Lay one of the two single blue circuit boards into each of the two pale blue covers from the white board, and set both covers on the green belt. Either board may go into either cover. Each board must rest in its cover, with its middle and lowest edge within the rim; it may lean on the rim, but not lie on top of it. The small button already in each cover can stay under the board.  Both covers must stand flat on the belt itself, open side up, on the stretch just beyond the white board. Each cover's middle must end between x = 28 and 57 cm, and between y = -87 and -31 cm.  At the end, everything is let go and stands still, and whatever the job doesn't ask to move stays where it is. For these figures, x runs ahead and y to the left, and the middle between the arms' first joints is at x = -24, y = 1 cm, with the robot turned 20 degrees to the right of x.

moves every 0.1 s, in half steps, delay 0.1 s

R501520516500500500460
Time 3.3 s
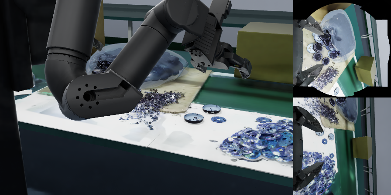C520 R557573498540559570587500451108e468560414 L453575594562561550562501421108e354561524

R502538531500500500460
R500576559490502508460
R501598580483504513473
R499604600479502514490
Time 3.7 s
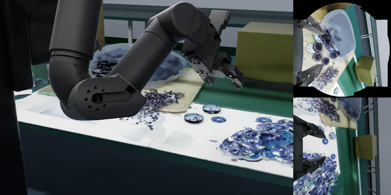C520 R558587507540565565585500448065e472563420 L453575594562561550562501421108e354561524

R501604600476504515500e575522588
R501590590483502511500e557514580
R504576579490500506500
R501558551495502505500
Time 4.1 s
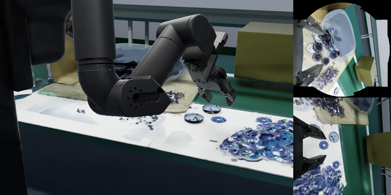C520 R559604521536575555584499445063e481566433 L453575594562561550562501421108e354561524

R499538535
R501516515
R499508504e507498495
Re508498491
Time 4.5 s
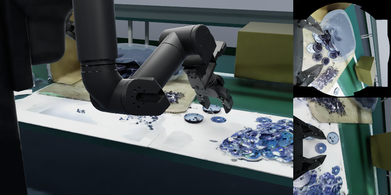C520 R559611527535577554583500445063e482567438 L453575594562561550562501421108e354561524

hold
hold
hold
R500516500
R498530498
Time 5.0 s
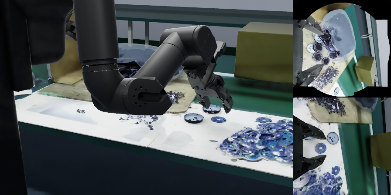C520 R559612528536576554584500445063e482567437 L453575594562561550562501421108e354561524

R495538495
R495536497
R494528499e508496483
R494522499e512494480
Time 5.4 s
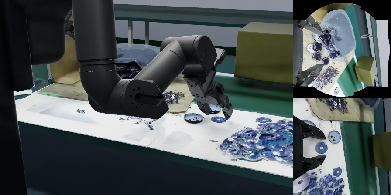C520 R559617527536576554583500445063e481567436 L453575594562561550562501421108e354561524

R499510496498498500476
R498506498498498500476
R498502500500500500482
R499504496498500500491
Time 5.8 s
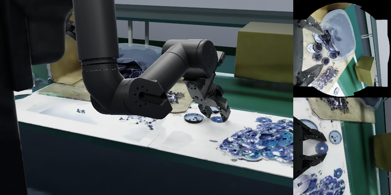C520 R559619527535576554584500445049e483566434 L453575594562561550562501421108e354561524

R499502496498500502491
R499498496498500502491
R498496498e513496488
Re511496488
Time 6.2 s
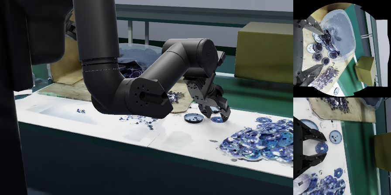C520 R559619527535577553584500445049e484566433 L453575594562561550562501421108e354561524

hold
hold
hold
R497476512500498500490
R497454522502496498490
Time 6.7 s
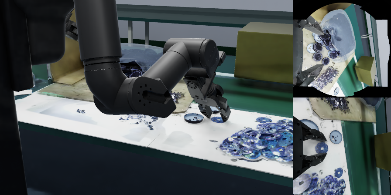C520 R559618526535577553584500445049e486565433 L453575594562561550562501421108e354561524

R495452560502484498490
R489470590502474498490
R491490590502476498490
R492508574500482500490e548486533
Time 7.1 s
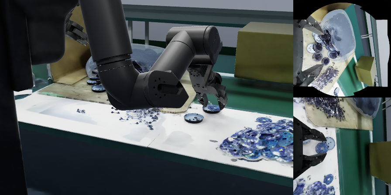C520 R557612538529577557589500455049e493564438 L453575594562561550562501421108e354561524

R495518544500492500490e530490521
R501518523
R498514508
R499504504
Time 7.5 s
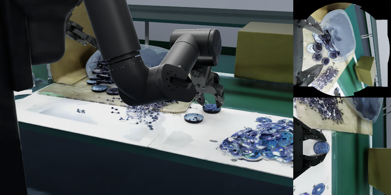C520 R556615546526577559592500460049e498563441 L453575594562561550562501421108e354561524

R501498504
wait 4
R500502502
R499502504
R500502502500500500529
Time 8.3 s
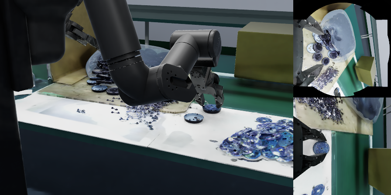C520 R556615547526576559592500460049e498563442 L453575594562561550562501421108e354561524

R500500500500500500529
R500500500500500500523
R500500500500500500509
hold
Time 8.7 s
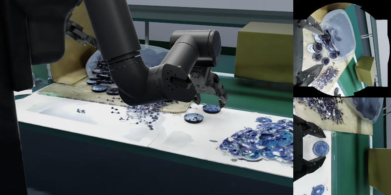C520 R556615547526576559592500460076e498563442 L453575594562561550562501421108e354561524

hold
hold
R500510500493500503500
R500518498487500505500
R502514502491500504500
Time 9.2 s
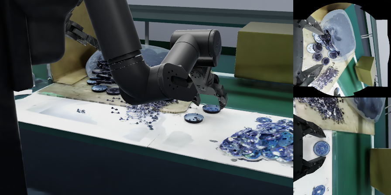C520 R556618546524580555592500460076e499563443 L453575594562561550562501421108e354561524

R501508504496500501500
R500506500498500502479
R498502502500500502479
R500500500500500500483
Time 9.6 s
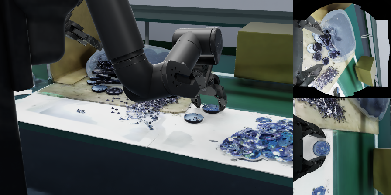C520 R556619547524581554592500460065e500562446 L453575594562561550562501421108e354561524

R498502500500500500490e510496494
R498502500500500500490e510496494
R500502498500498500490
hold
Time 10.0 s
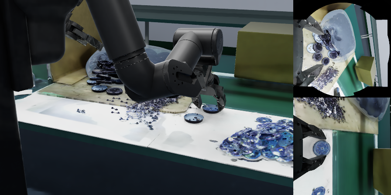C520 R556619547524581554592500460065e501562445 L453575594562561550562501421108e354561524

R506482501
R513464507
R553454530500508500490
R585456551502516498490
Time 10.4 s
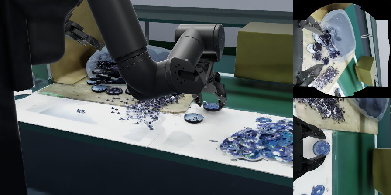C520 R559615548523582553591500459065e504560450 L453575594562561550562501421108e354561524

R603470563502522498490
R605486563502524498490
R596494559502522500490
R584498555502520500490e539450574
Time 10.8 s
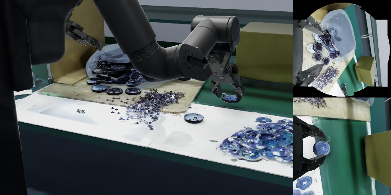C520 R579613559532582548584500445065e511554466 L453575594562561550562501421108e354561524

R570508544502516498490e537452557
R558518535502510500490
R534530522
R521530515
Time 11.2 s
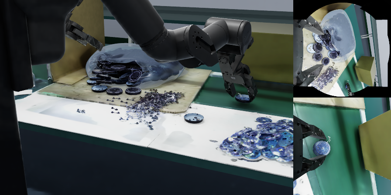C520 R591617566536581547579500439065e516546476 L453575594562561550562501421108e354561524

R510526508
R505518505
R503504505500502498514
R502500502500502498511
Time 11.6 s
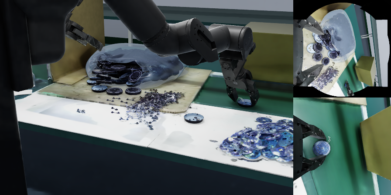C520 R592621567536581546579500439067e517543479 L453575594562561550562501421108e354561524

R500498502500500500509e510496492
Re512494490
R509496496
R507498497
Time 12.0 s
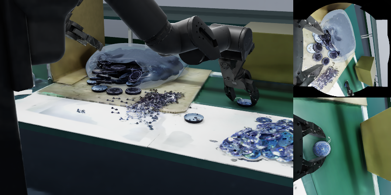C520 R592621567536581546579499439075e517543479 L453575594562561550562501421108e354561524

hold
hold
hold
hold
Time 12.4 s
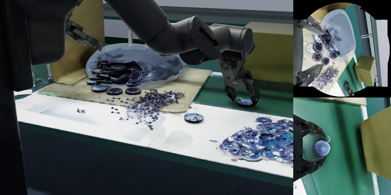C520 R592621567536581546579500439075e518543478 L453575594562561550562501421108e354561524

hold
R501476494
R501454486
R508446453500476500486
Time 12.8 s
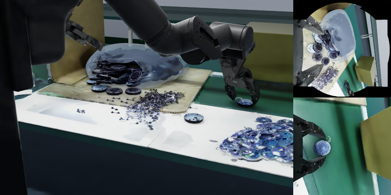C520 R592618566536581546579500439075e519543476 L453575594562561550562501421108e354561524

R509452420500452500486
R519476392495444497489
R509494400495440497500
R507502399492438498500
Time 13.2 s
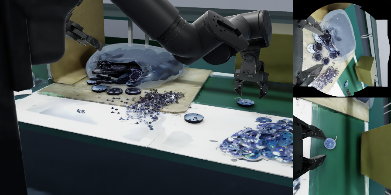C520 R593609553518581556595501468063e528540457 L453575594562561550562501421108e354561524

R511504394492440498500
R514506397495452497500
R514510397494464499500
R508518426496482501500
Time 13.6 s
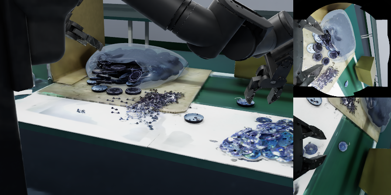C520 R594609532494582556599500511062e534532442 L453575594562561550562501421108e354561524

R508524455
R497516483
R497508493
hold
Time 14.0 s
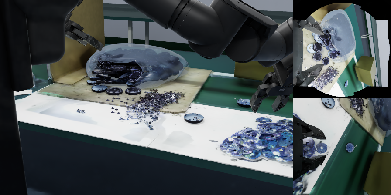C520 R595612526493583555599500512062e534531439 L453575594562561550562501421108e354561524

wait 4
R498514502
R498528500
R496534499
R498534498
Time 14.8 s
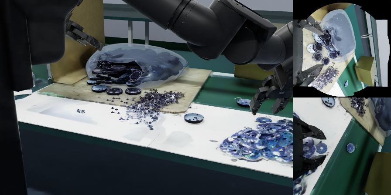C520 R595616526493583556599500512062e534532440 L453575594562561550562501421108e354561524

R498524500
R500518498
R502508500500500498476
R502504500500502498476
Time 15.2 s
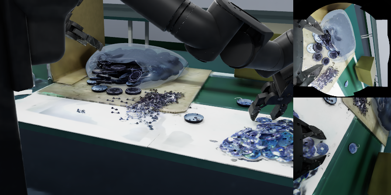C520 R595619526493583556599500512057e533534442 L453575594562561550562501421108e354561524

R500502500500500500482
R498502498498500500491
R500498498498500500491
R500494498498500500491
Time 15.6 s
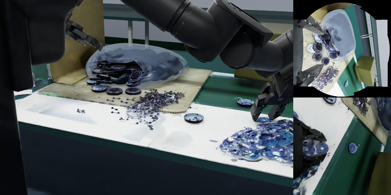C520 R595619527493583556599500512049e533534442 L453575594562561550562501421108e354561524

R501494496
R502496498
hold
hold
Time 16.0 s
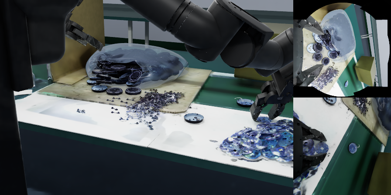C520 R595619526493583555599500512049e533533441 L453575594562561550562501421108e354561524

hold
hold
R490478500
R480460500
R438458501502504498490
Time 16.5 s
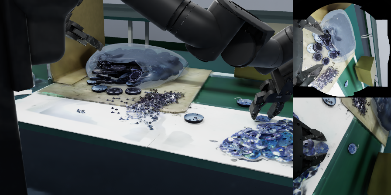C520 R593615526493583555599500512049e533532437 L453575594562561550562501421108e354561524

R399470503500508498490
R363490499498508502490
R359500500500510502490
R359504498500512502490
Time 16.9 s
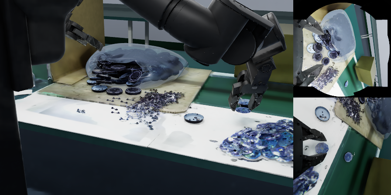C520 R571611528499583556600500503049e529533424 L453575594562561550562501421108e354561524

R361504499500512502490e451542461
R377504500500508500490e448550475
R387504504502508502490
R412510502
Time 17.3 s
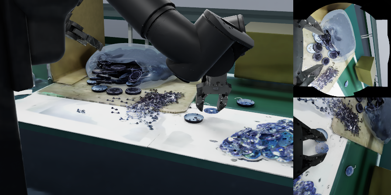C520 R547612528504583555600499495049e521539417 L453575594562561550562501421108e354561524

R428514503
R457518499
R473520500
R490512500
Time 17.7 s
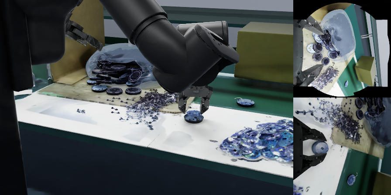C520 R537614528503583556600500495049e516543416 L453575594562561550562501421108e354561524

R494506499
hold
hold
R503504495
R506508489
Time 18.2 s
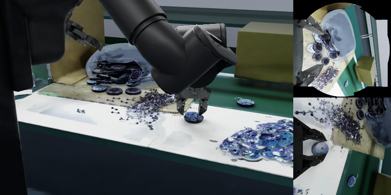C520 R536615528503583556600500495049e516543416 L453575594562561550562501421108e354561524

R506506489498500500529
R506502493498502500529
R503500497500500500523
R502498500500500500509
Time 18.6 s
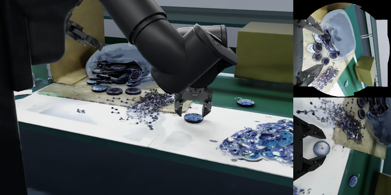C520 R537616527503583556600500494071e516543415 L453575594562561550562501421108e354561524

hold
hold
hold
hold
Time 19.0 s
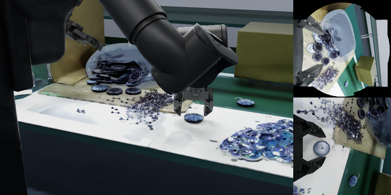C520 R537616527503583555600500494076e516543415 L453575594562561550562501421108e354561524

R500508500
R500518500
R500518500
R498514500
R500508500500500500478
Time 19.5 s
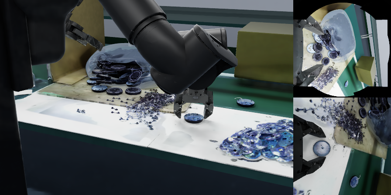C520 R537619527503583555600500494076e516543415 L453575594562561550562501421108e354561524

R500504500500500500478
R498500500500500500483
R498502500500500500492
R498502500500500500492
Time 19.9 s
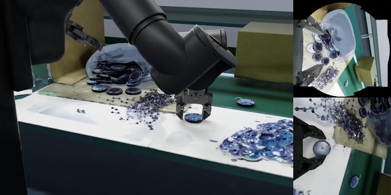C520 R538619527503583556600500494064e516544416 L453575594562561550562501421108e354561524

R498500500500500500492
R503480507
R507460516500500500460
R534454560502508498490
R555460598502516498490
R562474622504524499490
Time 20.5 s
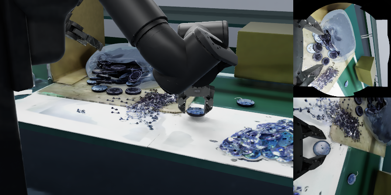C520 R542614535506584554599500489063e516547427 L453575594562561550562501421108e354561524

R565484628504530499490
R561494626502534500490
R559492625502534500490
R551492613504528501490
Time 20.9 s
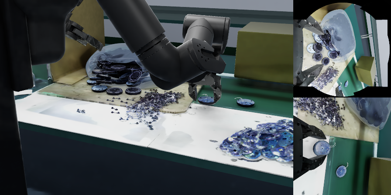C520 R555613559519584552594499466063e515553453 L453575594562561550562501421108e354561524

R550494601502524500490
R546508581500518500490
R535514573502514500490
R523528544500506500490
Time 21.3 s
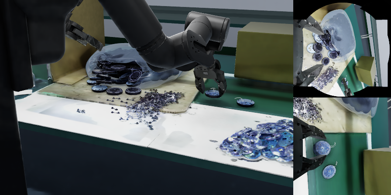C520 R564615576526583549588500453063e513550473 L453575594562561550562501421108e354561524

R513534527
R510530510
R505520505e512490503
R503508503500500498514e513492495
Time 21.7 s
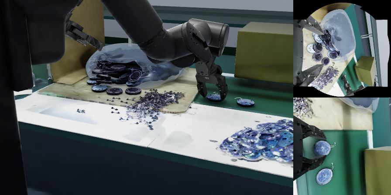C520 R564621580526583549588501453063e513547479 L453575594562561550562501421108e354561524

R507502497500500498514
R507502495500502500512
R505500497500502500505
R505498497
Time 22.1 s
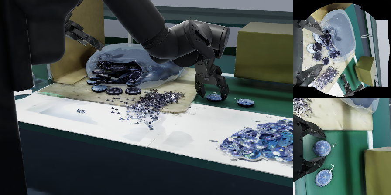C520 R565622580526583549588500453075e514546478 L453575594562561550562501421108e354561524

hold
hold
hold
R499480494
